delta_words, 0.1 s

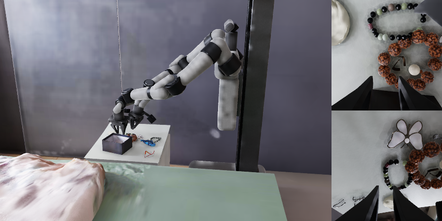R -182 784 1880, -28 96 5, -33 -5 -94, 18. L -244 786 1805, 5 99 13, 95 -1 -30, 32. Camera 833, 0 34 94, 100 0 0

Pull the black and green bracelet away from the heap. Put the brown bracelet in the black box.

R right 1 down 2 away 2 tipright 1 close 1 L left 2 down 1 away 3 tipaway 1 tipleft 1 open 1
